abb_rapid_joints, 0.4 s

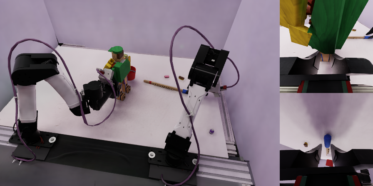R joints -20 119 85 -50 -11 82, 405 -384 28, 17 14 -98, -97 22 -13, 34. L joints -63 109 34 73 -48 -3, 305 -1 102, 97 -24 -2, -24 -97 2, 32. Camera -346 -219 727, 70 11 -71, 15 -99 0
T_ROB_R: MoveAbsJ [-19.7,119.1,85.1,-49.5,-11.1,82.4], vmax, fine, tool0;
T_ROB_R: g_MoveTo 34.2;
T_ROB_L: MoveAbsJ [-63.1,109.1,33.8,73.3,-48.3,-3.5], vmax, fine, tool0;
T_ROB_L: g_MoveTo 31.6;

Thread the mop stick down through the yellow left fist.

T_ROB_R: MoveAbsJ [-19.8,120.5,84.9,-49.1,-11.9,81.9], vmax, fine, tool0;
T_ROB_R: g_MoveTo 33.9;
T_ROB_L: MoveAbsJ [-62.9,110.0,34.5,72.1,-47.7,-3.6], vmax, fine, tool0;
T_ROB_L: g_MoveTo 19.6;
